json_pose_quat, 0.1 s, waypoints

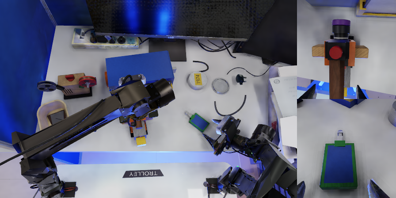R 206 -270 34, 57 67 -48, 76 -65 0, 71. L 225 11 195, 26 3 -97, 17 -99 1, 44. Camera 7 -2 856, 37 -3 -93, -2 -100 3
{"right": {"position": [0.206, -0.270, 0.034], "rotation": [0.214, -0.781, -0.358, -0.465], "gripper": 0.071}, "left": {"position": [0.225, 0.011, 0.195], "rotation": [0.006, -0.988, -0.086, -0.131], "gripper": 0.044}}

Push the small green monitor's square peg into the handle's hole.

{"right": {"position": [0.222, -0.249, 0.022], "rotation": [0.214, -0.780, -0.359, -0.465], "gripper": 0.072}, "left": {"position": [0.231, 0.014, 0.168], "rotation": [0.006, -0.988, -0.088, -0.131]}}
